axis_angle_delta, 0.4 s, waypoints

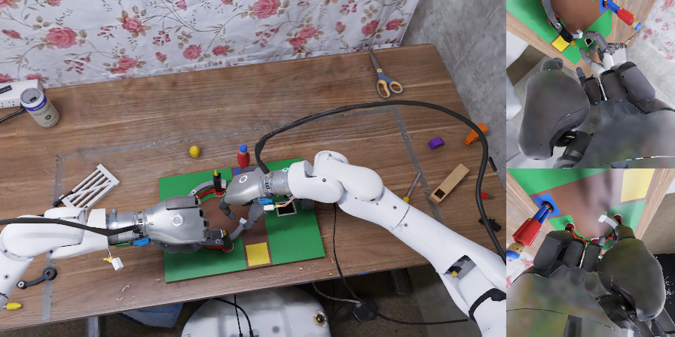R 437 13 124, -16 2 -99, -75 -65 11, 28, tips -68 -146 225, -64 -183 227, -24 -140 128, -9 -151 127, 10 -155 115. L 378 93 207, 19 -26 -95, 29 -91 30, 32, tips -68 152 208, -67 193 209, -31 151 116, -11 156 108, 6 158 101. Camera 112 38 1037, 45 -8 -89, -17 -98 0

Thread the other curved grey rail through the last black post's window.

right position: 2.3 -1.6 -0.2; rotation: 0.74 0.19 0.64 13.0; gripper: 3.1
left position: 0.0 0.0 0.0; rotation: 0.12 -0.99 0.02 0.7; gripper: 3.3; thumb: 0.0 0.1 0.0; index: 0.1 -0.2 0.0; ring: 0.0 0.0 0.0; little: 0.0 0.0 0.0
